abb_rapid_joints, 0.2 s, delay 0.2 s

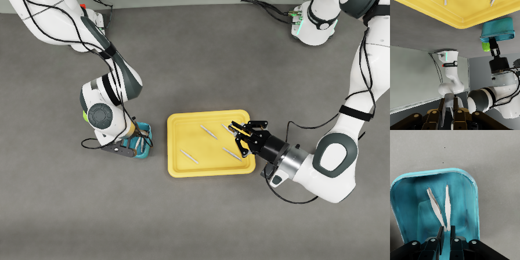R joints 22 30 6 -115 6 135 39, 482 -232 43, -19 5 -98, -26 -97 1, 13. L joints 0 52 -19 -73 -55 83 -56, 538 123 256, -60 -78 -19, 79 -61 0, 16. Camera 838 36 1053, -34 -4 -94, 0 100 -4
T_ROB_R: MoveAbsJ [21.6,29.7,5.7,-115.0,6.1,135.3,38.8], vmax, fine, tool0;
T_ROB_R: g_MoveTo 13.4;
T_ROB_L: MoveAbsJ [-0.3,51.7,-19.4,-73.1,-54.9,82.8,-55.6], vmax, fine, tool0;
T_ROB_L: g_MoveTo 15.7;

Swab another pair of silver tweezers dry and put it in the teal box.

T_ROB_R: MoveAbsJ [21.6,26.2,5.8,-114.9,6.2,131.9,39.2], vmax, fine, tool0;
T_ROB_R: g_MoveTo 12.8;
T_ROB_L: MoveAbsJ [-0.3,51.7,-19.5,-73.1,-54.8,83.0,-55.6], vmax, fine, tool0;
T_ROB_L: g_MoveTo 0.0;
